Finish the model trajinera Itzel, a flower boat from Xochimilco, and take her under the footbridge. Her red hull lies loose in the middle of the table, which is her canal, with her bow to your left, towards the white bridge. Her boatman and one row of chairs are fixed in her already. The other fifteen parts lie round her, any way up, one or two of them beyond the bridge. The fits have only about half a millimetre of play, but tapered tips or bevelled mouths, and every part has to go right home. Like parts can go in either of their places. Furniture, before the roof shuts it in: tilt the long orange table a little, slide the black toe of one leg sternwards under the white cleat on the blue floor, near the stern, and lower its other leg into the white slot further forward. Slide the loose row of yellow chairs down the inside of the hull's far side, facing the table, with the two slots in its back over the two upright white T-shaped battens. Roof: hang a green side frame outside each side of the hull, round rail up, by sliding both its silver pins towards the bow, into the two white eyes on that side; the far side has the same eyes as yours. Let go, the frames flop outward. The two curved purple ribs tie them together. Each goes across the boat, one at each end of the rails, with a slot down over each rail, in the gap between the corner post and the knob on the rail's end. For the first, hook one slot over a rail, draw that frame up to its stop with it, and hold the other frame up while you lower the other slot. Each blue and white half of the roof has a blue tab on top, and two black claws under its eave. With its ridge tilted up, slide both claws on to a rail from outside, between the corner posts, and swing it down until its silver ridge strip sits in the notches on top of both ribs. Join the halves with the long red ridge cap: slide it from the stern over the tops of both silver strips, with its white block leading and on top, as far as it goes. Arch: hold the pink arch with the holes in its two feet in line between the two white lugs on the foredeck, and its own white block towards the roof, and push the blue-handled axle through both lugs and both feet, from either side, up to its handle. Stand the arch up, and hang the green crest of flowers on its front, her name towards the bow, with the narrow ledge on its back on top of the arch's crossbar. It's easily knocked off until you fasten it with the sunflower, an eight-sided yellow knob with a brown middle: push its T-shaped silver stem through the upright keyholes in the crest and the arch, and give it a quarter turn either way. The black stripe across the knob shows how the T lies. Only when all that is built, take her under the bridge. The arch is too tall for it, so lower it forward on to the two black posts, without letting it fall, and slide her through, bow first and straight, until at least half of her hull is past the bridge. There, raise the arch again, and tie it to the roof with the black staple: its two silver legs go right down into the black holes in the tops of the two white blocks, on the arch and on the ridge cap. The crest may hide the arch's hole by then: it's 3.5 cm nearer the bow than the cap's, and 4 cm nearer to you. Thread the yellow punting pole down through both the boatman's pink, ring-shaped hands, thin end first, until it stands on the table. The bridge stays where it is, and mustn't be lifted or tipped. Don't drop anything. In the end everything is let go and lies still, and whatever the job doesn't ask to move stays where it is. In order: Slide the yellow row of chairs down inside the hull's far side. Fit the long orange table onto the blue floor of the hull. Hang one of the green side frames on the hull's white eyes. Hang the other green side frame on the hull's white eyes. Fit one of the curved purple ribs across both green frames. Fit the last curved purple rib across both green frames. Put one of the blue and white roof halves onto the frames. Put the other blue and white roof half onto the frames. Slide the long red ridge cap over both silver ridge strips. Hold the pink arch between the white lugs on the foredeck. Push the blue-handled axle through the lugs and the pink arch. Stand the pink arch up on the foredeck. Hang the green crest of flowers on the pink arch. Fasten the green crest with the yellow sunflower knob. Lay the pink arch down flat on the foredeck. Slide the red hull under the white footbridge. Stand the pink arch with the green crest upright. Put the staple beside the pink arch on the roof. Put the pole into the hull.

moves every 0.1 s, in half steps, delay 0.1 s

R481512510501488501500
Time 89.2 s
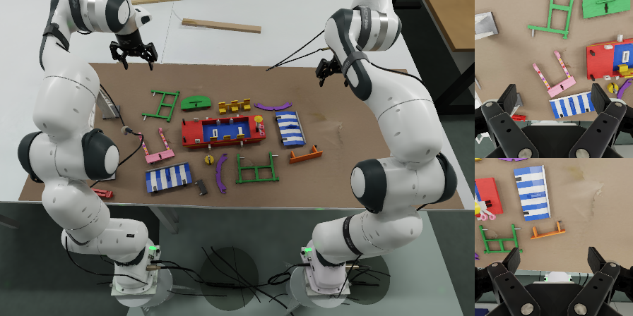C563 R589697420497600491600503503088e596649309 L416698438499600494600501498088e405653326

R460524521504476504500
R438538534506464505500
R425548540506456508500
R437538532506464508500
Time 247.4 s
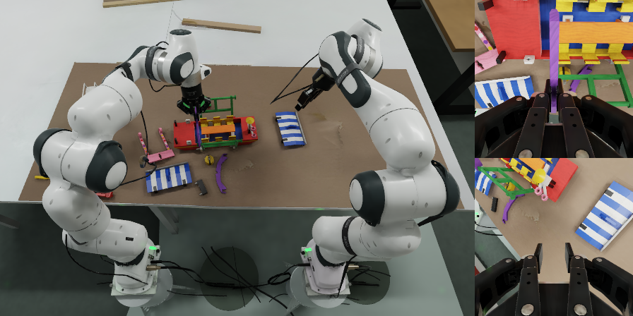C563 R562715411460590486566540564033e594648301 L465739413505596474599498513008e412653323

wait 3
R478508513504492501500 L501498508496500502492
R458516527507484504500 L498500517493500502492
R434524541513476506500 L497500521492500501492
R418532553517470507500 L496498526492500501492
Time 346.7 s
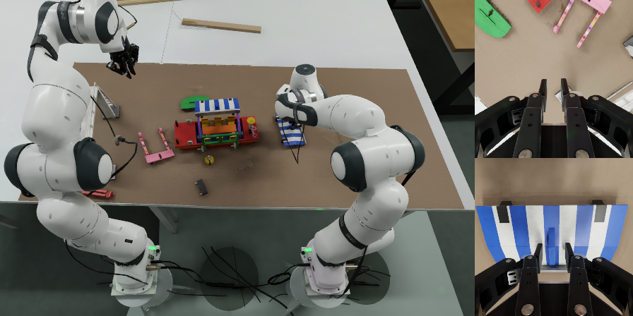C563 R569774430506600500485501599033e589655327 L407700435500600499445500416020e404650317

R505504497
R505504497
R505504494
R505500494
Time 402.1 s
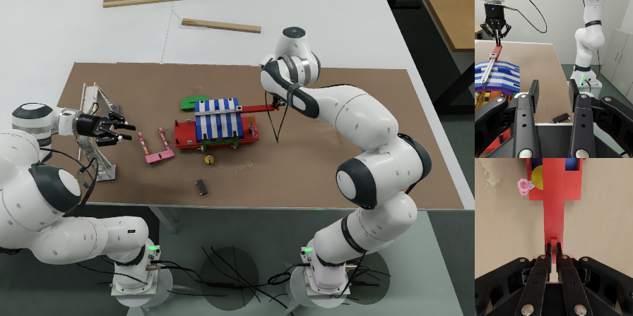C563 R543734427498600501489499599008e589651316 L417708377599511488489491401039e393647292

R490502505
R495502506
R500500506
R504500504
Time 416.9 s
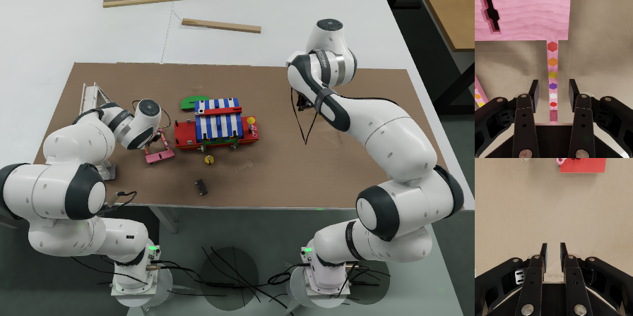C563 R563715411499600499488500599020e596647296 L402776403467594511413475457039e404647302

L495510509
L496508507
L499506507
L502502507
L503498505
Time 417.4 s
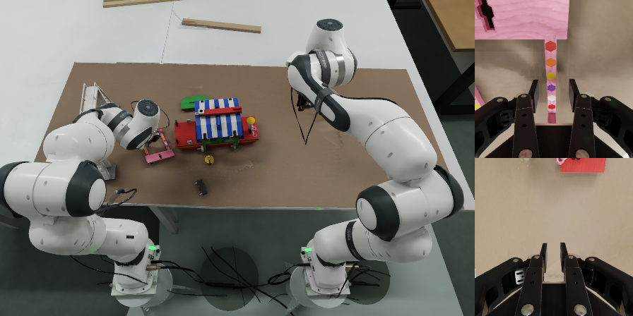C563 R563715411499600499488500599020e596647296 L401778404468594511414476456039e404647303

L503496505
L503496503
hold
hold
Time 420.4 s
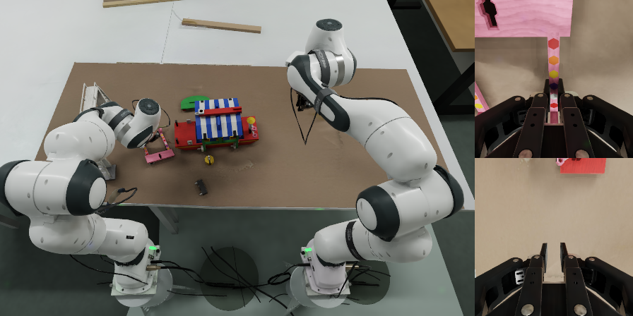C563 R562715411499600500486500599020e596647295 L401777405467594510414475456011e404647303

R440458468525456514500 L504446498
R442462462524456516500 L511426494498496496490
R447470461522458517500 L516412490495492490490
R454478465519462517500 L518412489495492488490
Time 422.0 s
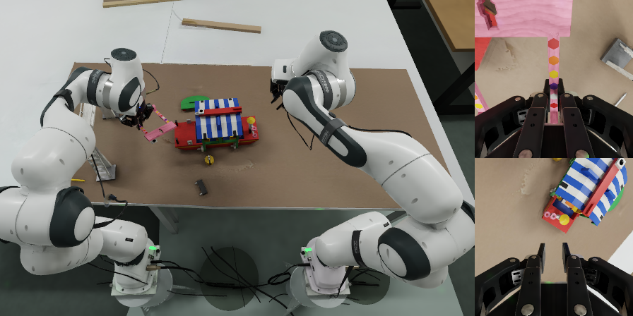C563 R537697400476594523437467570026e604649277 L411734400487599494425486436011e401647288

R454478470518464516500 L569436486490470475490
R457480473518466516500 L567446487491472476490
R457480473518466516500 L574456486489472477490
R456478472517464517500 L581462484489470477490
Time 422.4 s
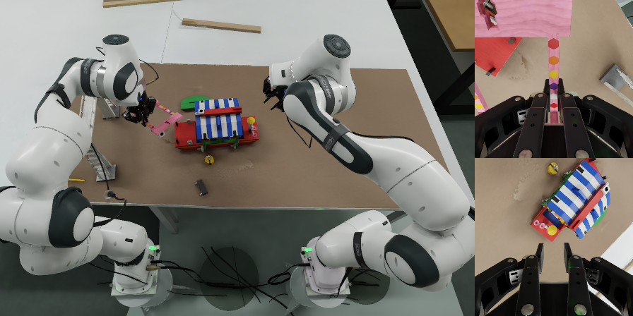C563 R530693397468591526428459556030e607650275 L420724397500599488432491427011e401647288

R459480474515466516500 L578468484489470477490
R459480474515466516505 L584476484490470478490
R457480476517466517505 L589482480489470477490
R457480476518466516505 L594486479489470477490
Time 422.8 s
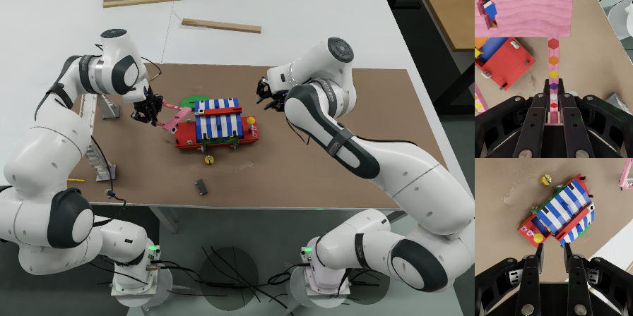C563 R524689394459587526423451541032e609651274 L432719394513598484441494419011e401647288

R455488479516468515500 L598490477490470478490
R451496480516470515500 L598494477490472478490
R448502483514470515500 L599498473492472479490
R462506488511478512500 L571504480493478486490
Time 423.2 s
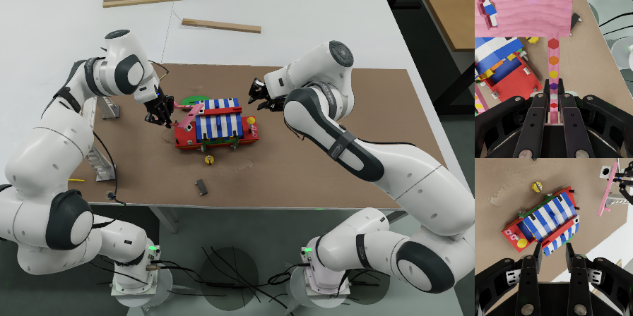C563 R516686391451583526420445525035e612651274 L446717390525595480451495413011e401647288

R471516496506484511500 L571508480495476485490
R475524504505490510500 L577508483495472482490
R474532509503492508500 L589508480494470479490
R479528508502494507500 L569510486498476485490
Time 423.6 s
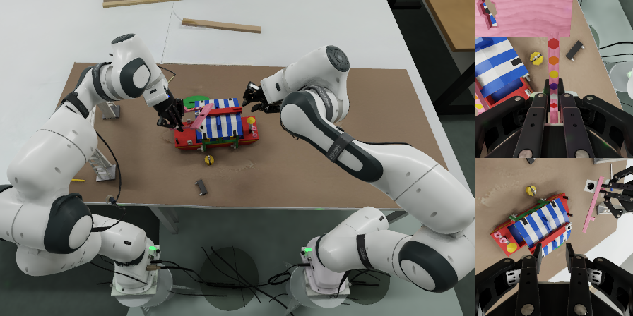C563 R512687390447581525420443518035e612651275 L458716386534591478459493409011e401647286

R481526510502496507500 L570510484498474485490
R482524508502496507500 L577508483496472483490
R482524508502496507500 L589508480493468481490
R486520507503496505500 L566510486496474486490
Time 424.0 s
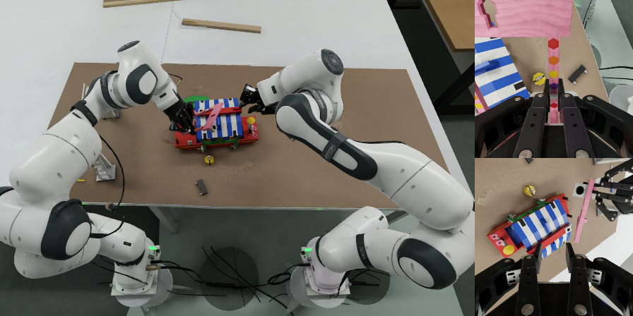C563 R510690391447581525420442517035e612650276 L469716383543588478467493406011e401647285

R489514506503498505500 L562510488496476486490
R493510505502498504500 L559508491496476486490
R495508503500498506500 L559508491496476486490
R495506503500498506500 L545508494499478489490
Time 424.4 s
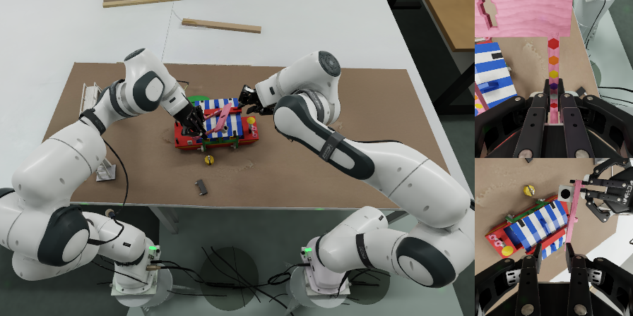C563 R509692391447581525420442517035e611650277 L479716379550584479474491404011e401648283

R495506503500498506500 L538508496498480490490
R497506503 L533508499498480490490
R500506503 L530506500499482492490
R500504503 L527508503499484492490
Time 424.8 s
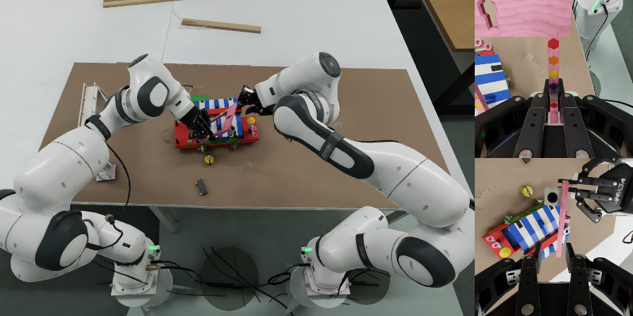C563 R508692391445580524421441516035e611650277 L485716377555581480479490403011e400648282

L520508504500486494490
L519508503500486494490
R504498501 L520508504500484494490
R504498501 L520506504500484494490
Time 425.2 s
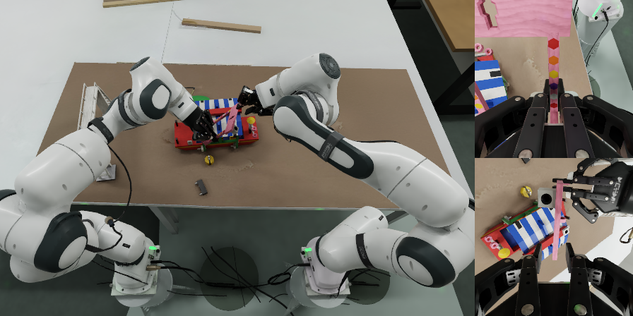C563 R508693391444579524421440516035e611650277 L488717376557580481481490402011e400648281

R504498501 L520508504500484494490
L514508505501486496490
L509508508501488496490
L505506510501488496490
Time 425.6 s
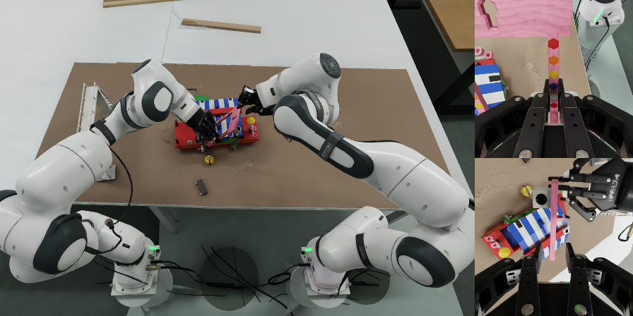C563 R508693392444579525421440516035e611650277 L490717376558579481483489402011e400648281

L504506511503488497490
L502506510503490497490
L502508510501490499490
L502506507501492499490
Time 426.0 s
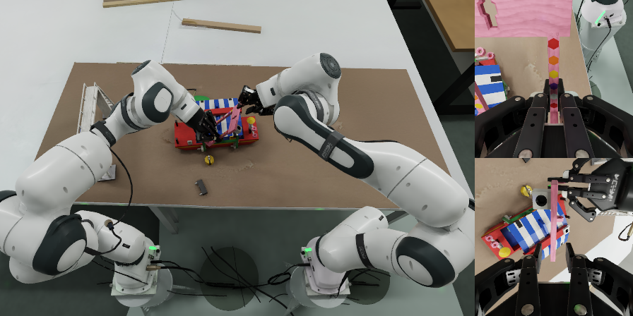C563 R508693392445579525421440516035e611650277 L490717376559579483485490402011e400648280

L502504504501494499490
hold
hold
hold
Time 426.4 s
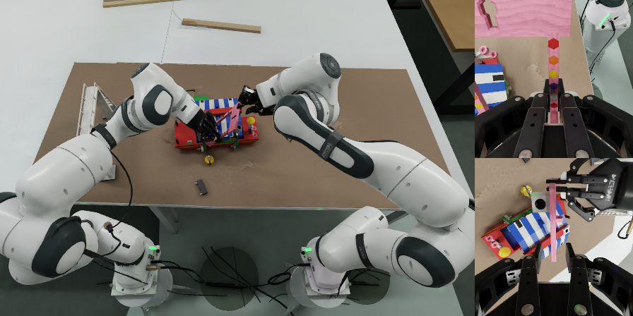C563 R508692392444579525421440516035e611650277 L491717377561578485488491401011e400648279

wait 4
R492512501
R482524503501500499500
R476534506
R474538512
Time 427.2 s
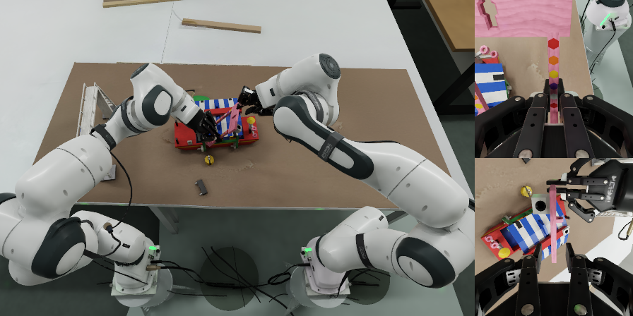C563 R508693391445580524421441515035e611650277 L490717377561578486488491401011e400648279

R478532515
R480528517
R481524515
R480522514
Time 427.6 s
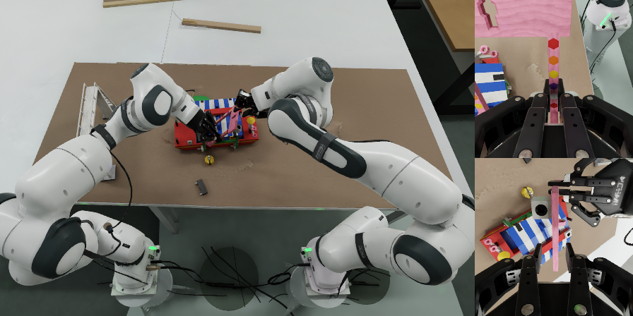C563 R505697392446580524421441516035e610650278 L490717377561578486488491401011e400648279

R481522513
R481522513
R480522514
R482518511
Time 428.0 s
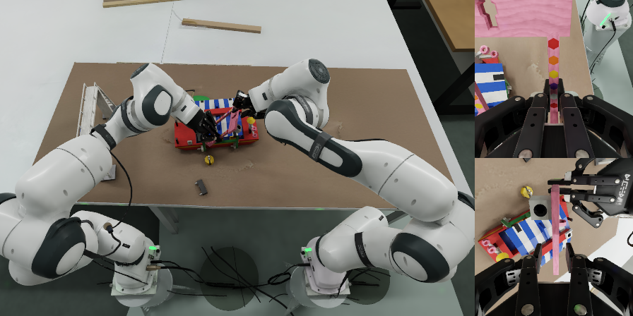C563 R504699392446580524421441516035e608649279 L490717377561578486488491401011e400648279

R484514510
R486510507
R489508506
R489506506
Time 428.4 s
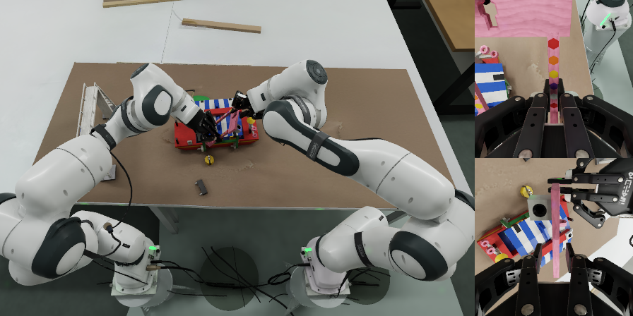C563 R503700393446580524420442516035e608649280 L490717377561578486488491401011e400648279

R489506506
R490506505
R490506502
R493504499
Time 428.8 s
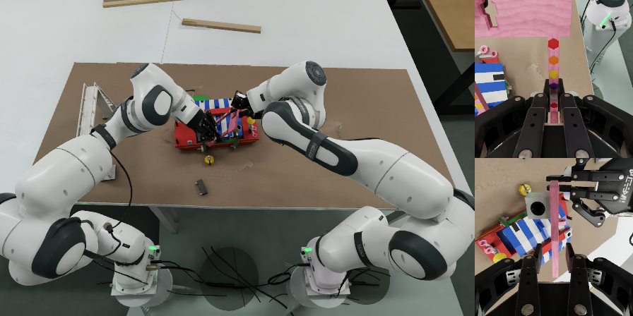C563 R503701394445580525421441516035e608649280 L490717377561578486488491401011e400648279

hold
hold
hold
hold
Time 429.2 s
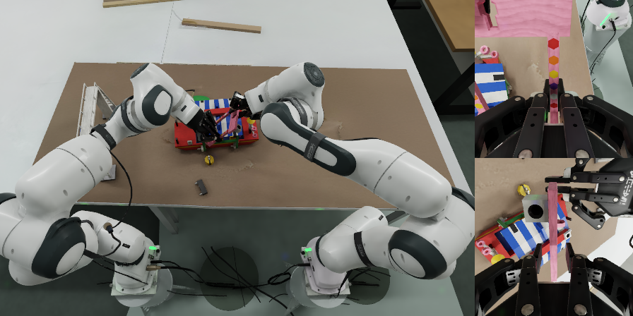C563 R502701394445580525421441515035e607649281 L490717377561578486488491401011e400648279

hold
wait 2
R501498499500500500466
R501498499500500500466
R501498499500500500466
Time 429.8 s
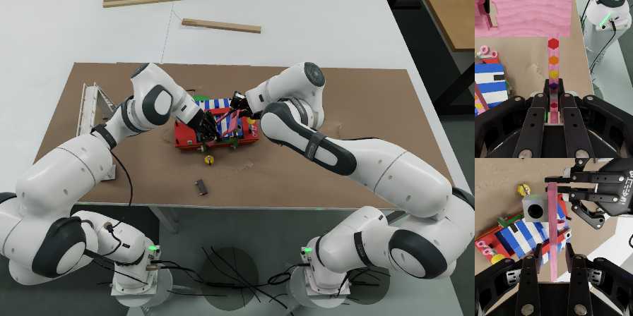C563 R502701394445580525421440516027e607649281 L491717377561578485488491401011e400648279

R501498499500500500481
R501498499500500500491
R501498499500500500491
R501498499500500500492
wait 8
L499502499499500501514
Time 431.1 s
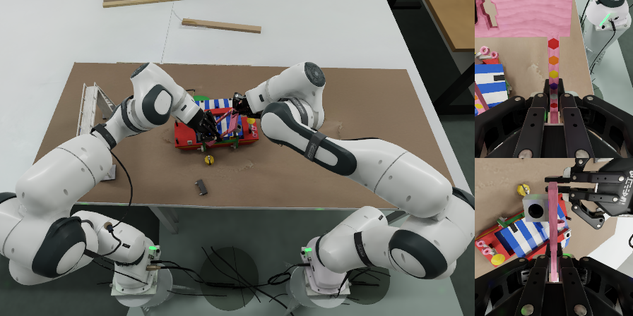C563 R502701394445579525421440516009e608649281 L491717377561578485488491401011e400648279

L499502499499500501514
L499502499499500501514
L499502501500500500507
hold
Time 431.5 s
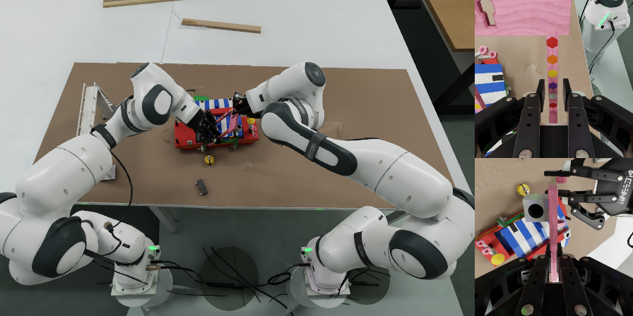C563 R502701394445579525421440515009e608649281 L490717377560578485488490401025e400648279

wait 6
L489486504
L479472506
L469458508
L459450507
L441448515500500506500
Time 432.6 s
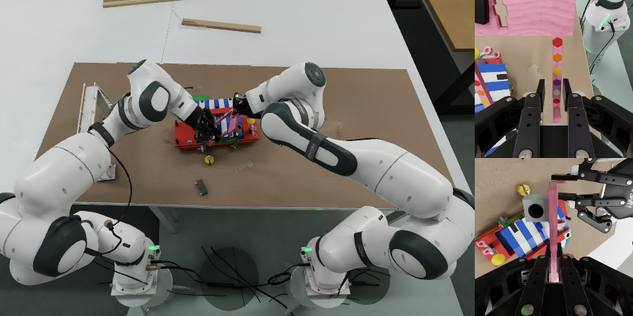C563 R502701394445579525421440515009e608649281 L489714378561578485488490401025e400648279

L426450523502500510500
L440464516502500510500
R492488506500498497492 L438474525502500513500
R484476510501496493492 L434484532503502518500
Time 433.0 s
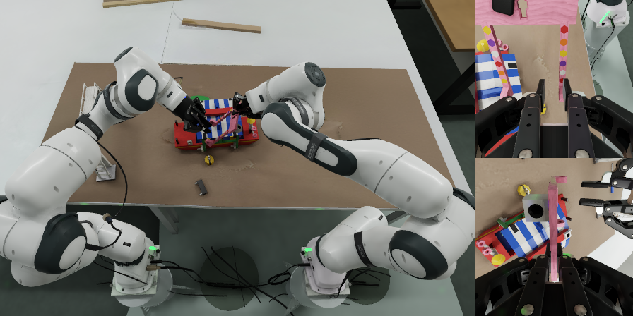C563 R502701393445580525421440516009e608649281 L480708382560579486488491401025e400648279

R475464516502496491492 L422488543503502521500
R476468518502496491492 L437490538501502517500
R461466529502496486492 L437492543501502517500
R447466539502496480492 L434494548501502520500
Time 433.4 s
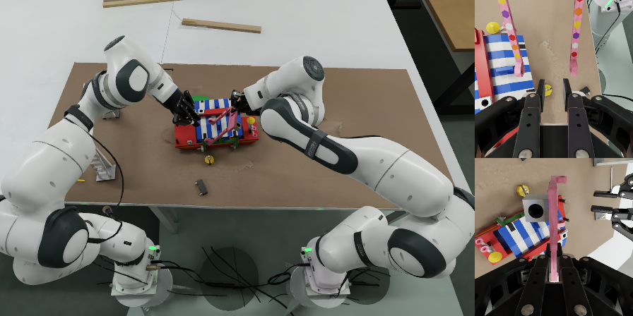C563 R501697393446581524419442513009e606649282 L470706388553584488489493401025e400648281

R434460548503496476492 L424494556503502521500
R439468548503498481492 L438494546503502518500
R433478555502498480492 L436492548503504518500
R427486561503498479492 L434492548503504521500
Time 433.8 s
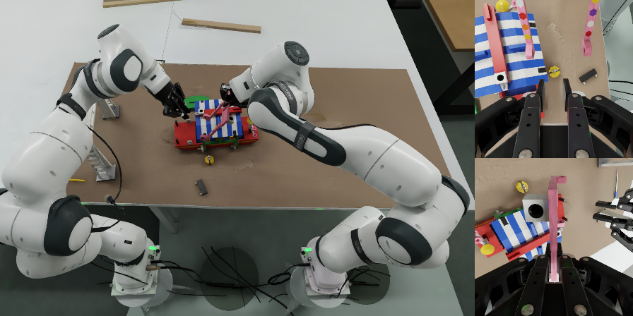C563 R494692396452585523414449509009e600647289 L461705395546588490490494401025e401647286

R419486564503496476492 L423490554503504521500
R428488557503498481492 L437492543503502518500
R426490560503498481492 L435492546503502518500
R422494561502498480492 L432492549501502520500
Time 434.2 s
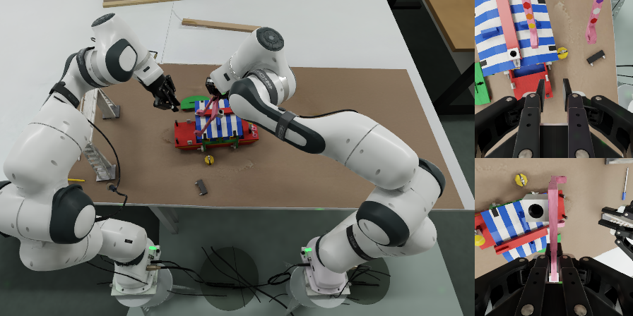C563 R485691402460589523409458505009e591648298 L451705402538592492489495401025e402647291

R415494563503496479492 L424490556503504521500
R424494556502498483492 L438490546503504518500
R420502557503498481492 L436490548503502518500
R419510559504496480492 L432490549503502521500
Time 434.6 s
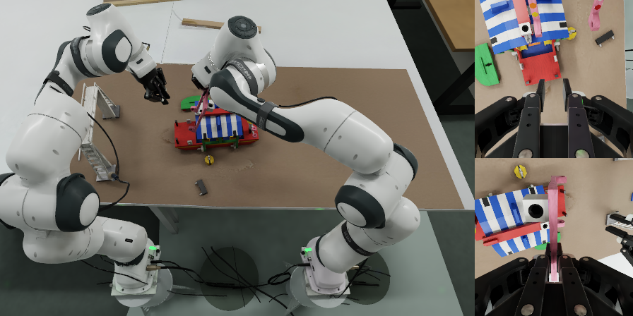C563 R476692407468592523406467502009e581650309 L441704409530595494489497401025e402647296

R412514561504494477492 L423488554503502521500
R421512553503496481492 L436488545503502518500
R425526554503498481492 L435488546503502518500
R430538552503496481492 L431488551503504521500
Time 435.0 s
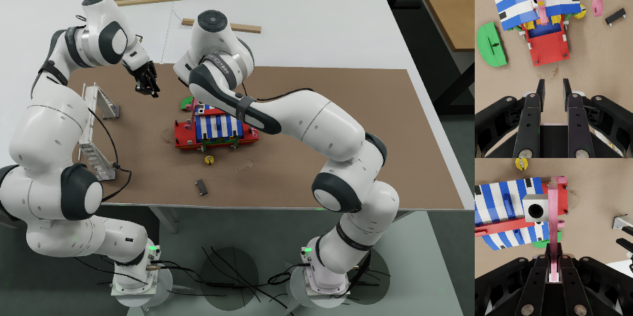C563 R467695412478595523403478498009e570656319 L432703417522597496490498401025e403647302

R430548552506496478492 L424486556503504521500
R439540545506496484492 L438488546503502518500
R444552542506496484492 L438488546503502518500
R454562537505496483492 L436488548501502520500
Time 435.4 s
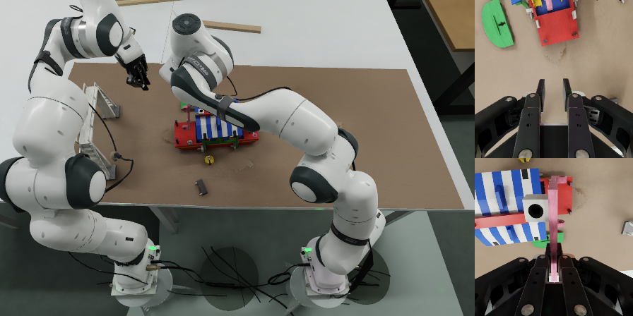C563 R460702417487596523401488494009e559665327 L422702424514599498489499401025e403648307

R461572535506494481492 L431486551503502521500
R464578535506494481492 L432486549503502518500
R469576532506492484492 L442488545501502517500
R476564530506492487492 L453488535501502514500
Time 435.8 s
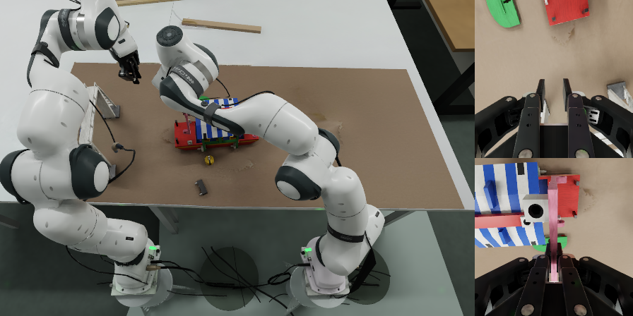C563 R456714419496597524400498492009e551673332 L413702431506600500489500401025e403649313

R482542527505494491492 L468488525501502511500
R487530523505496494492 L481488513501502508500
R491522522505496497492 L488490505499502507500
R494522519505496497492 L492490501500502506500
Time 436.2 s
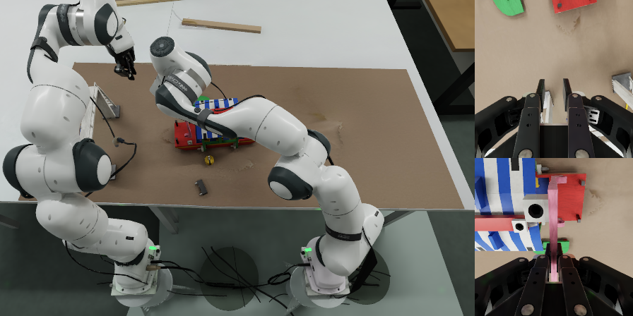C563 R454722420501597524401503490009e548677333 L408702435502600500488500401025e403650316

R494522519505496497492 L493490499
R494518516504496498492 L493492499
R494518516506496500492 L493492499
R495520517506496500492 L496492499
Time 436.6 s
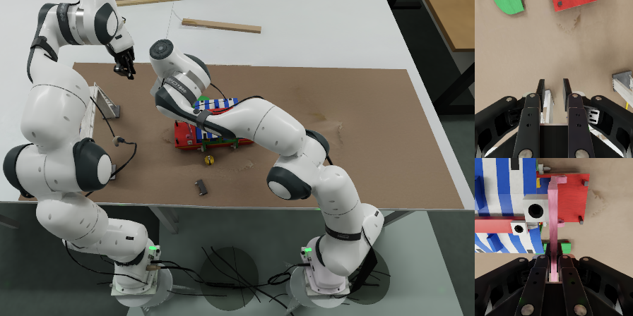C563 R455725421503597524401505490009e547678334 L408701435502600500488500401025e403650317

R495520517507496501492 L499494499
R497520516507496501492
R497514516506496502492
R498506511506496502492
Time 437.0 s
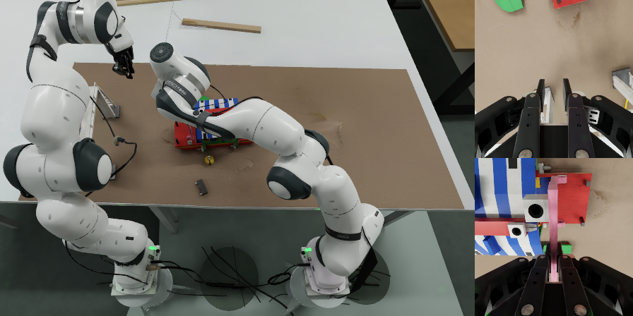C563 R455728421503597524401506490009e547678334 L407700435500600500488500401025e403650317

R498500511506496502492
R498496511506498502492
R499494510506498502492
R499494510506498502492
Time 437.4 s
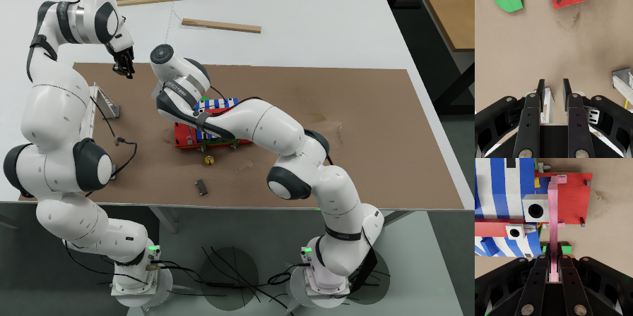C563 R454729422503597524401506490009e547678334 L407700435500600500488500401025e403650317

R501496508
R500498506
hold
hold
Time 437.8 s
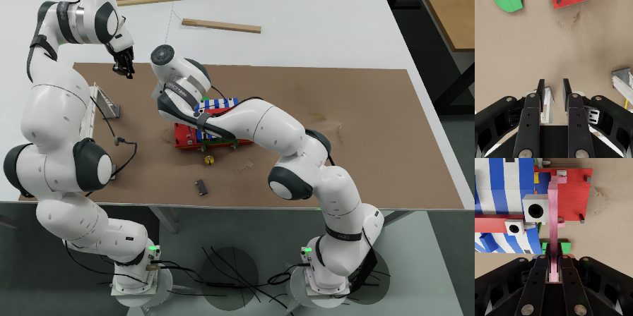C563 R454728423502596526401505489009e548677333 L407700435500600500488500401025e403650317

hold
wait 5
R499506499
R499512499
R499516499
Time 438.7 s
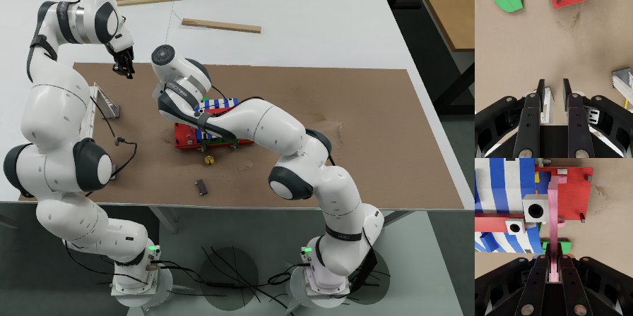C563 R454728423502596527401505489009e548677333 L407700435500600500488500401025e403650317

R499520499500502500492
R499514499
R500508497
hold
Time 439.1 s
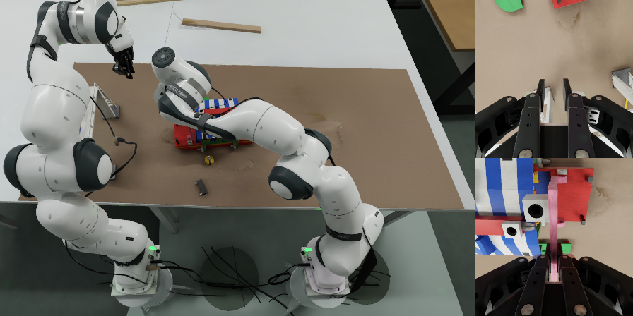C563 R454731423502596526401505488009e548677333 L407700435500600500488500401025e403650317

hold
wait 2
R501504499
R501506499
R501508499
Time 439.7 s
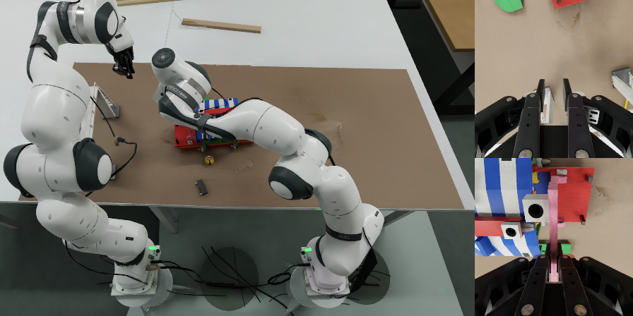C563 R454731423502596527401505489009e548677333 L407700435500600500488500401025e403650317

R501510499
R501510499
R501512499
R500512500
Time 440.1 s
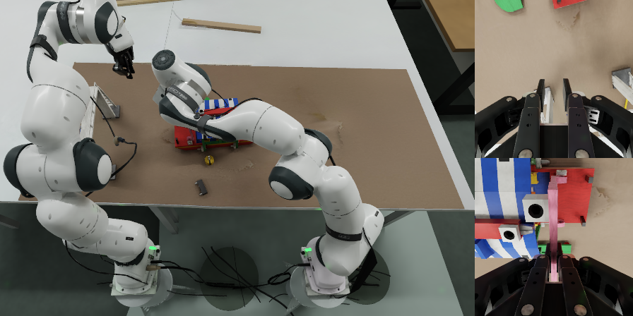C563 R454733423502596527401505489009e548677333 L407700435500600500488500401025e403650317

R500512500
R501508501
R503504500
hold
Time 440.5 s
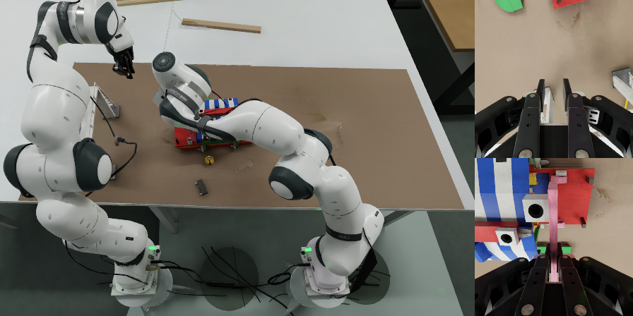C563 R454734423502596527401505489009e548677333 L407700435500600500488500401025e403650317

hold
hold
hold
hold
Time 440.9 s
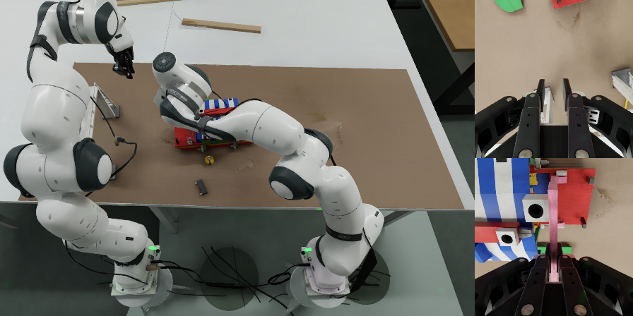C563 R454735423502596527401505489009e548676333 L407700435500600500488500401025e403650317

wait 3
R499504501
R499508501
R499512501500500497492
R497514500
R497512500
